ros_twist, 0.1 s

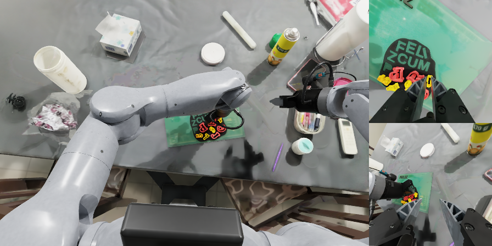R 391 -286 161, 31 49 -82, 29 -87 -41, 37. L 370 -117 25, -1 1 -100, 69 -72 -1, 9. Camera 103 0 825, 28 2 -96, 5 -100 0

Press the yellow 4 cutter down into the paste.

right_twist: {linear: {x: 0.000, y: 0.000, z: 0.000}, angular: {x: 0.00, y: 0.00, z: 0.00}}
right_gripper: {position: 0.037}
left_twist: {linear: {x: -0.065, y: 0.041, z: 0.017}, angular: {x: 0.00, y: 0.00, z: 0.00}}
left_gripper: {position: 0.008}
